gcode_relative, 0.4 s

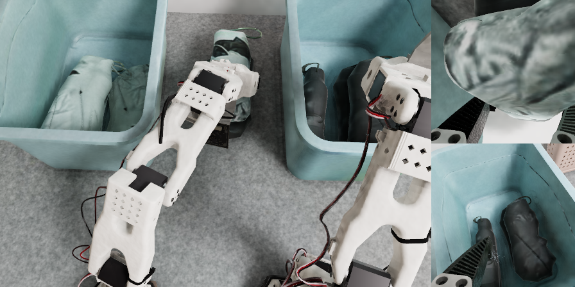R 230 -206 228, 71 -24 -66, -36 -93 -6, 84. L 320 -38 88, 58 -30 -76, 28 95 -15, 58. Camera 1 -2 563, 40 -1 -92, 0 -100 1

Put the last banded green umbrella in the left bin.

T1 G91 G1 X0.0 Y0.0 Z0.0 A0.0 B0.0 C0.0 S84.4
T2 G91 G1 X-2.1 Y-1.1 Z4.8 A-0.7 B-1.4 C0.0 S39.5
